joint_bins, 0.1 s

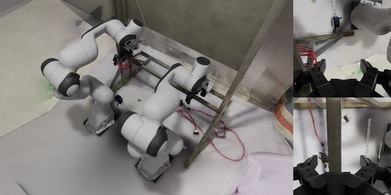R joints 0 -43 1 -153 1 111 45, 329 -245 327, 3 1 -100, -100 0 -3, 85. L joints 0 -46 -9 -145 11 82 44, 237 271 385, -26 31 -91, -96 3 28, 70. Camera -428 -495 1383, 45 36 -82, 63 -78 0

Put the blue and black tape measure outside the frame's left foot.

128 128 128 128 128 128 128 255 127 128 123 120 131 132 125 210
